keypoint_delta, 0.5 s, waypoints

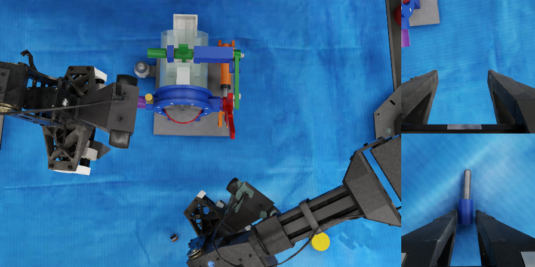R 84 792 11, 31 87 39, 78 1 -63, 12. L -133 617 131, 33 94 -5, -11 -2 -99, 39. Camera 809, 2 98 21, 100 -2 0

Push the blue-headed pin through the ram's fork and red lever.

R502502500488499511511499492 L500500500500499496501500505
